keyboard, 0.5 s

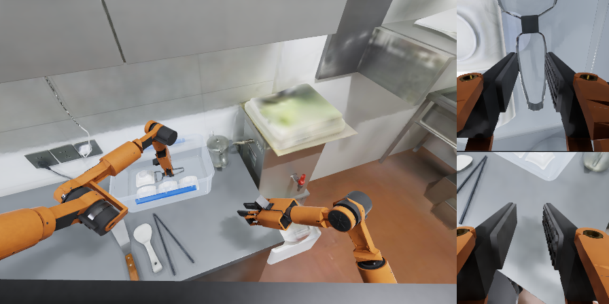R 51 649 353, -55 70 45, 63 0 78, 25. L -269 791 626, -3 98 20, -26 -20 95, 27. Base. Camera 846, 0 73 69, 100 0 0

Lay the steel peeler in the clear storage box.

L> a2 f23 w8 x27
